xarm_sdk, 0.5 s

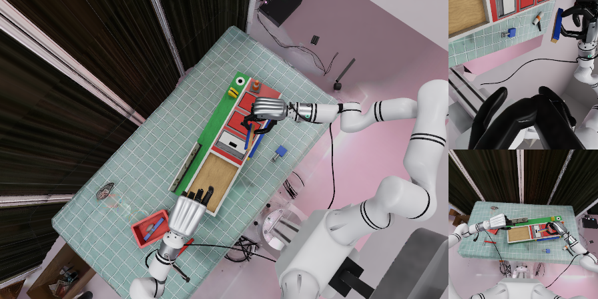R 413 -180 246, -5 88 -47, 91 24 34, 16, tips -21 93 118, -42 106 147, -31 77 82, -45 76 74, -65 69 67. L 385 70 344, -30 -73 -61, 14 -67 73, 38, tips 21 92 122, 46 122 145, 39 79 96, 49 70 65, 58 73 48. Camera 351 26 1123, 10 -11 -99, -77 -63 -1
right.set_servo_cartesian([412.9, -180.3, 245.6, 143.9, -54.5, 135.2])
right.set_gripper_position(128)
right.move_thumb(-20.9, 93.4, 117.6)
right.move_index(-42.0, 105.6, 146.9)
right.move_middle(-30.6, 76.6, 82.2)
right.move_ring(-44.6, 76.2, 73.8)
right.move_little(-64.6, 69.5, 67.2)
left.set_servo_cartesian([384.6, 70.0, 343.8, 129.6, 17.7, -8.3])
left.set_gripper_position(322)
left.move_thumb(21.2, 92.3, 122.1)
left.move_index(46.0, 121.6, 144.8)
left.move_middle(39.4, 79.5, 95.5)
left.move_ring(49.3, 69.5, 65.0)
left.move_little(58.3, 73.3, 48.3)

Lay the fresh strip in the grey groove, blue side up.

right.set_servo_cartesian([415.2, -101.4, 268.6, 136.6, -52.3, 155.7])
right.set_gripper_position(0)
right.move_index(-42.0, 105.4, 146.8)
right.move_little(-64.5, 69.5, 67.1)
left.set_servo_cartesian([384.6, 70.0, 343.7, 129.7, 17.7, -8.3])
left.set_gripper_position(303)
left.move_thumb(21.2, 92.3, 122.2)
left.move_index(46.0, 121.7, 144.8)
left.move_ring(49.1, 69.5, 64.8)
